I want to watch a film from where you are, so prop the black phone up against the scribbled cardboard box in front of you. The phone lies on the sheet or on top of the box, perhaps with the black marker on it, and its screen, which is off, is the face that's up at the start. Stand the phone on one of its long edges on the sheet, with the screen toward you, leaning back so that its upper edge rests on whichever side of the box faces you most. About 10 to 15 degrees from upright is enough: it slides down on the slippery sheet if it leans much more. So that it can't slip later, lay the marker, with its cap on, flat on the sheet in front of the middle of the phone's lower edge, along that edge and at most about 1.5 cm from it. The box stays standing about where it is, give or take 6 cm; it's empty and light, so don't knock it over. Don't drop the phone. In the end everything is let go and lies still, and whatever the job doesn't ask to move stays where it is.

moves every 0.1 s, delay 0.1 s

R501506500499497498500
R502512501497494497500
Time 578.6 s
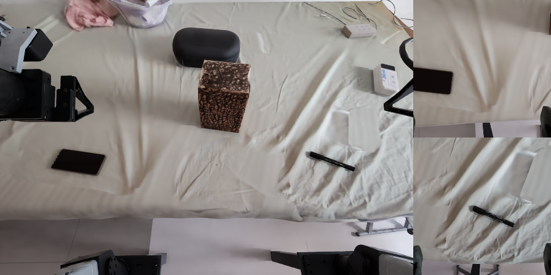C560 R595568304499589546600500502098 L436567304504590544600496498098

R503527502494487493487
R505537504492480490487
R507548506490474487481
R509552509489469486488
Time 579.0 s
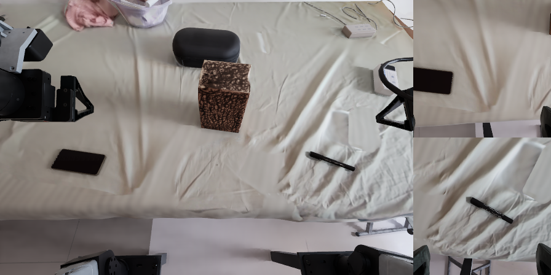C560 R595578303498593537599496517080 L436567304504590544600496498098

R510554510489466486482
R511554510490464487488
R511554510490463488482
R511553509490462490488
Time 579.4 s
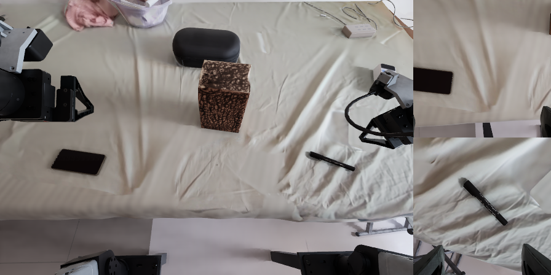C560 R597597305498598522587491548057 L436567304504590544600496498098

R511554509489462491487
R511555508489461493493
R510552506489463494495
R510548505490465496500
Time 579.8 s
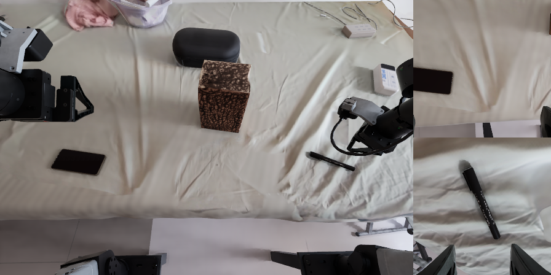C560 R600615307498600508564495577044 L436567304504590544600496498098

R508536503492472497500
R507527501494478498500
R505515498496486498500
R503508496497491499500
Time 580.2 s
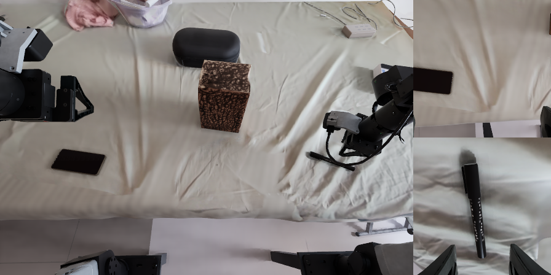C560 R602624310500600503545497589043 L436567304504590544600496498098

R502504494497495500500
R501504493496497500500
R501504492496498500500
R501504492496498501500
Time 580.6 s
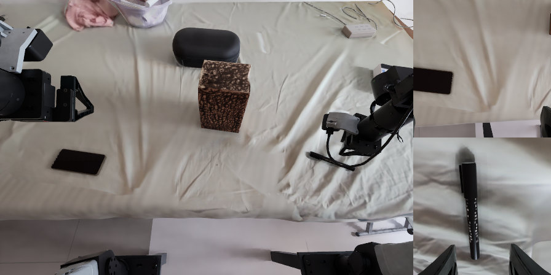C560 R602624310501600504541496591043 L436567304504590544600496498098

R500504492496499501500
R500503493496500501500
R499502494497500501500
R499500496
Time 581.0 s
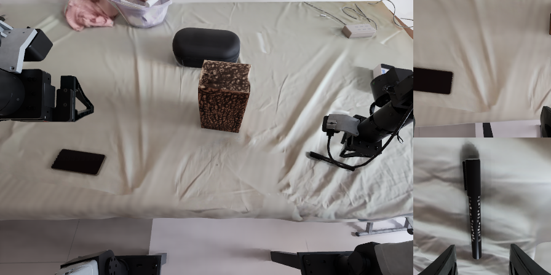C560 R602625309500600501541499591043 L436567304504590544600496498098

R499500498
hold
hold
hold
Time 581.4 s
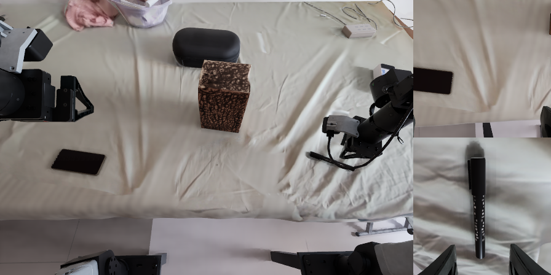C560 R602625308500600500541500591043 L436567304504590544600496498098

hold
R500505500
R501510499
R502522498
R504531500
R505535503503500499493
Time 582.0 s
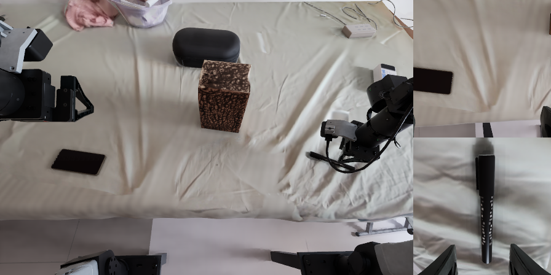C560 R602631305499600497541503591043 L436567304504590544600496498098

R505535507504500499493
R505527511506499499495
R505522513506499498500
R504513513506499498500
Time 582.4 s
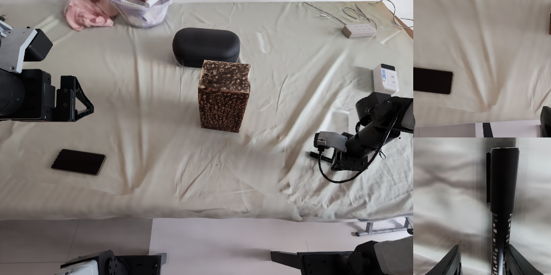C560 R603641304499600497541503591035 L436567304504590544600496498098

R502510509504500499500
R502504509504500499500
R502501508503500499500
R502501507503499499500
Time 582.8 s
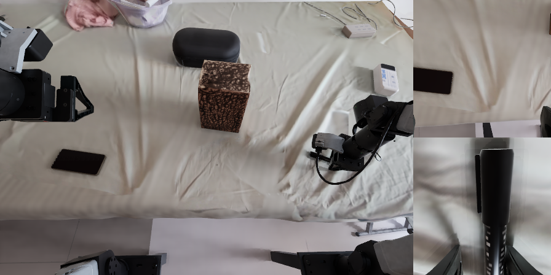C560 R603643305499600498541502591035 L436567304504590544600496498098

R502501506
R501501506
R501501505
R501501504
R501501504
R501501504
R501501504
R501501504
R501501503
R501501503
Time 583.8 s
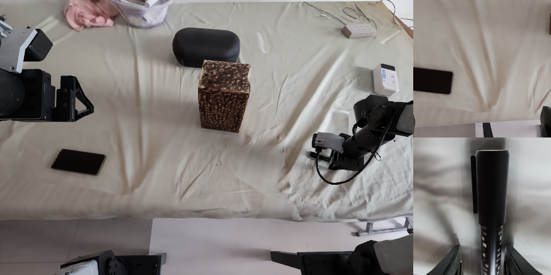C560 R603643306500600499541501591035 L436567304504590544600496498098

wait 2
R499500498
R499500498
R499500498
hold
R500500499499501500474
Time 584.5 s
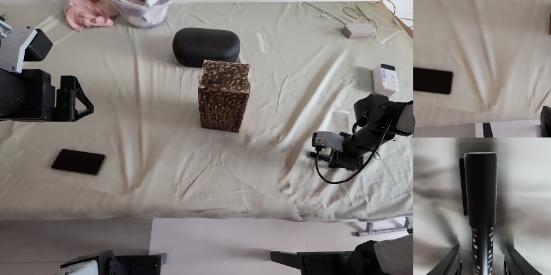C560 R603643307500600501541499591029 L436567304504590544600496498098

R500500499499501500474
R500500499500501500487
hold
hold
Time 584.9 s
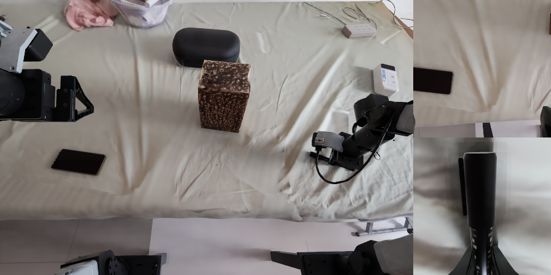C560 R604643307500600501541499591013 L436567304504590544600496498098

hold
R500500499500500500506
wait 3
R500496499
R500492499
R495483500
R490474501
R474469504501498498500
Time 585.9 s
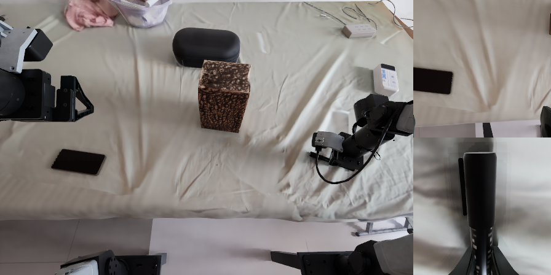C560 R603643306500600499540501591013 L436567304504590544600496498098

R460465511504497496500
R442469514507496494500
R434475515508497494500
R431480516509498494500
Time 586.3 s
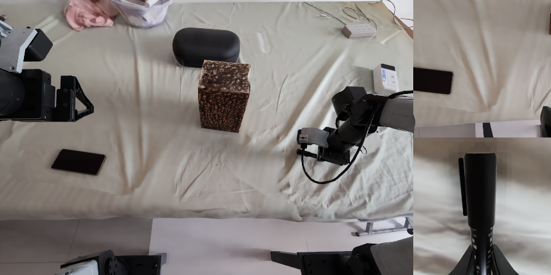C560 R585638309505600502530497595013 L436567304504590544600496498098

R432481519511499495500
R432482521512501496500
R431485522512501497500
R430487522512501498500
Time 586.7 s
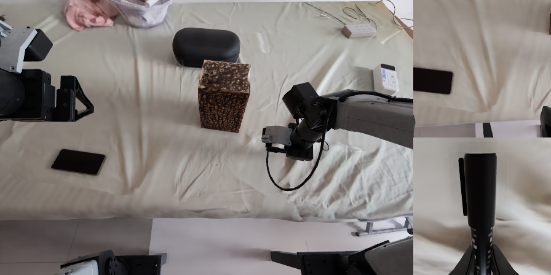C560 R560635313509599511521488597013 L436567304504590544600496498098

R430487523513500499500
R429486523514500500500
R428485523514500501500
R432485522513500503500
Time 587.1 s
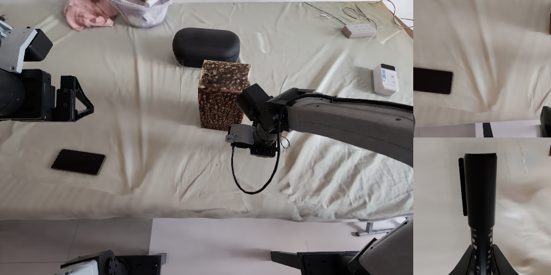C560 R533634318509597523514476596013 L436567304504590544600496498098

R437485521512500504500
R454486517510501503500
R466488514508501503500
R483489510506502502500
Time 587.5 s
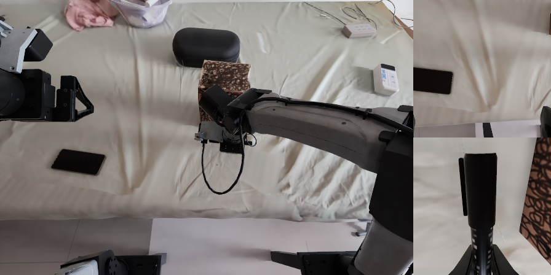C560 R518633321506595530511469595013 L436567304504590544600496498098

R492489507504502501500
R496489507503502501500
R496489507503502502500
R496489507503502502500
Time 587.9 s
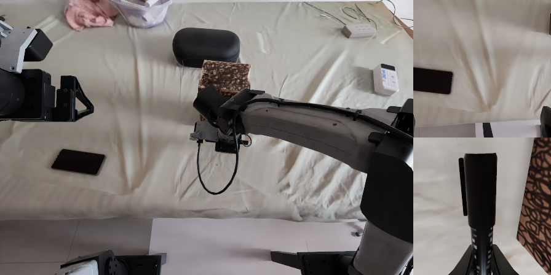C560 R517633322507595531512469594013 L436567304504590544600496498098

R496489506503502502500
R497490505503501501500
R498493504
R500496501
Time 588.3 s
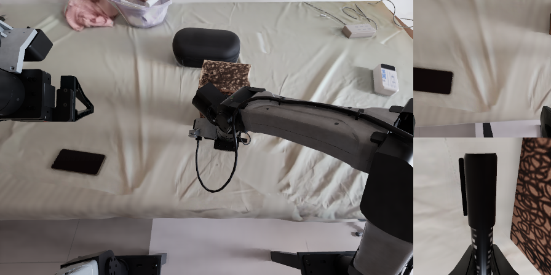C560 R517631323506594533513467593013 L436567304504590544600496498098

R500497500
R500498500
R499498500
R499498500
R499498500
R499498500
R499498500
R499498500
R499498500
hold
R501502502
R502505505
R504514510500501501500
R506522514
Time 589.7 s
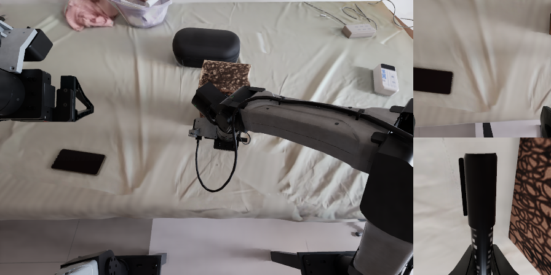C560 R516631324506594534514466593013 L436567304504590544600496498098

R508530517499502500500
R510538516
R508538511497500498500
R505532508
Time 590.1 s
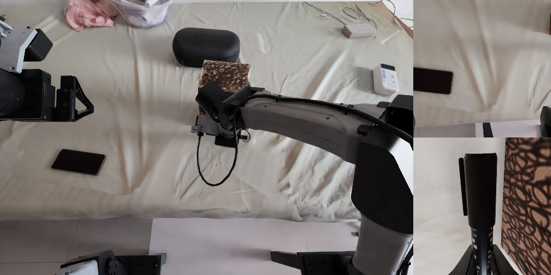C560 R518637329507594534517465592013 L436567304504590544600496498098

R503524505
R503521503
R504519501
R505518500497499499500
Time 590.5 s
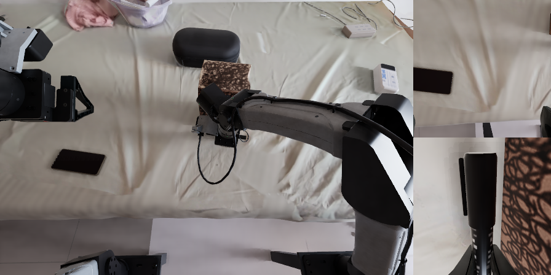C560 R518639331506593535517464592013 L436567304504590544600496498098

R505518499497499499500
R505518498497499499500
R505518498497499499514
R506518497497499498512
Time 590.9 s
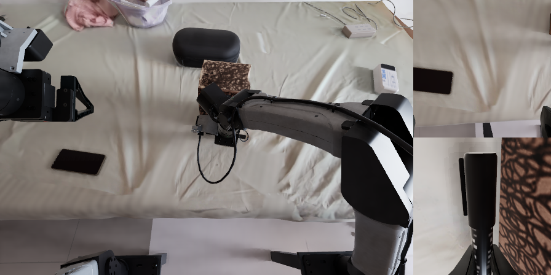C560 R518639331505593536517464592018 L436567304504590544600496498098

R506517496496499498508
R504512496497499499500
R501505497
R501503498
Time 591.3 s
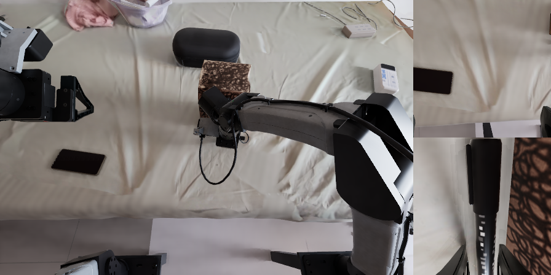C560 R519642331507594534515465592025 L436567304504590544600496498098

R501503498
R501503498
R501503498
R501503498
R501503498
R501503498
R501503498
R501503498
R501503498
R501503498
R501503498
R501503498
R501503498
R501501497 L497505500499496500500
R501498497 L494510501499493500500
R500489494 L487523502497484501500
R500480490 L481531502497476501500
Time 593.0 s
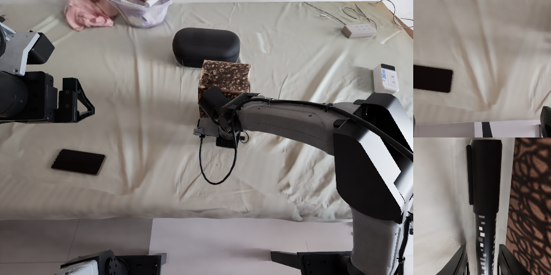C560 R519642331507594534515465593025 L434573304501592540600496506098

R501466480495501504500 L474537503498468503500
R502452472493502509500 L470538505500463504500
R506440464488503518506 L467539507503460506500
R507435461485505525506 L464539509504458507500
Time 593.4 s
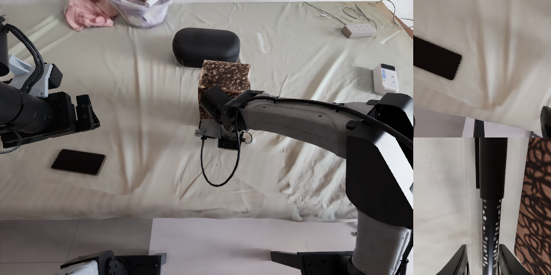C560 R521633323499597525518475595030 L427589304487594531592500538098

R512438462482506531508 L463540509506458509500
R513443463480506535505 L462540510508457510500
R512447465480505538508 L462544510508457511500
R508446468481503541506 L462545511509458512500
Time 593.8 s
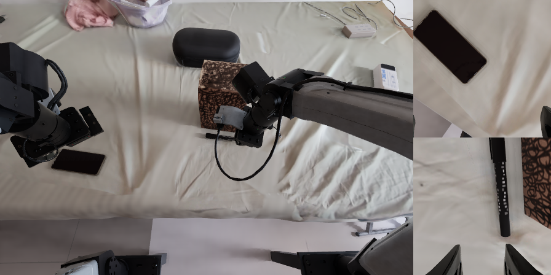C560 R528621316474596512530497595038 L419603304471593524574506567098

R506443474485501543506 L461544511511458513500
R506441479488500545500 L461543510513459515500
R505441485492499544500 L462540509514461516500
R504442489495499542500 L464537508515464516500
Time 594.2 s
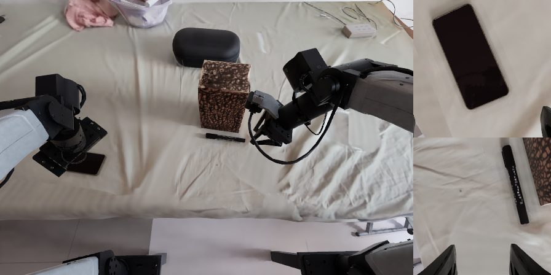C560 R535609313439579503534523591044 L410620306454588515544508590098

R499449491498498535500 L470526507514471515500
R496456491500497528500 L475516505512477513500
R493465491501496519500 L482505503509484510500
R493471491502496513500 L487499500505490507500
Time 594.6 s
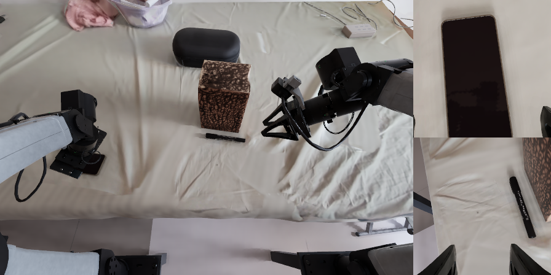C560 R538601314420560502528534590044 L404628309443581512522501598098

R493477491502497508500 L491499496502494505500
R495480493502498506500 L493500494499495504500
R496481493502499504500 L493501493498496504500
R497482493502499504500 L494501492498497503500
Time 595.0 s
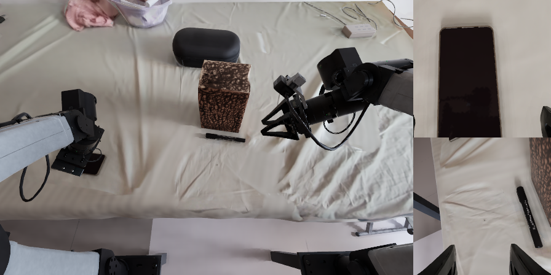C560 R537599313418557501525535590044 L403628310441579513518498598098

R497484494501499503500 L495501493498498502500
R498490496 L497501494498498501500
R499496498 L498500497
R499498501
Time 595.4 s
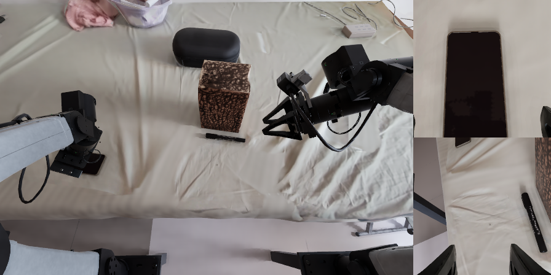C560 R536596311416555501524535591044 L402628309439578511516499599098

R499498502
R499498502
R500498503
R500498503
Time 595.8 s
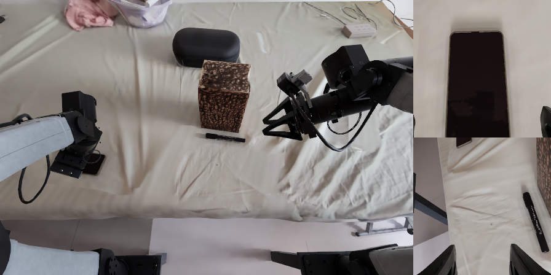C560 R536595311416554501524535591044 L402628308439578510516500599098

R500499502
hold
L500499502
L500499502
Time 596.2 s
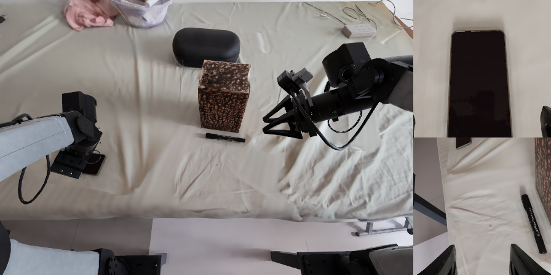C560 R536595312416554501524534591044 L402628308439578509516500599098

L500499502
L500499502
L500499502
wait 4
L498504501
L497507501
L493515501
L490522501
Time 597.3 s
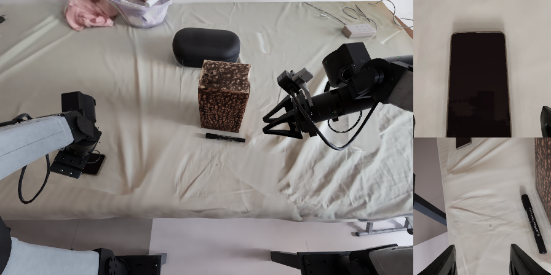C560 R536595312416554501524534591044 L401629308439578509515500599098

L489528500
L490531499
L493527502
L495522504
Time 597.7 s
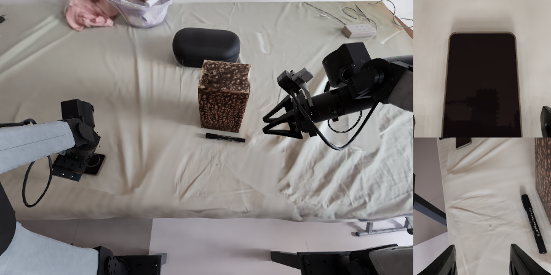C560 R536595312416554501524534591044 L396637308438578507513501599098

L497516504502503500500
L499512502
L501508500
L502506499
